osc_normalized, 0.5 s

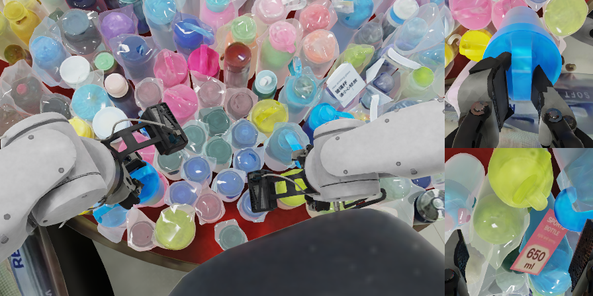R 256 -169 203, 3 1 -100, 98 -19 2, 90. L 334 122 334, 5 -17 -98, -97 -24 0, 14. Camera 194 21 1049, 20 -7 -98, -31 -95 0

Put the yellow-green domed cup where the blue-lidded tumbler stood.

[0.130, -0.291, 0.203, 0.056, -0.013, -0.064, -0.50, -0.190, -0.346, -0.001, -0.001, 0.002, -0.006, 1.00]
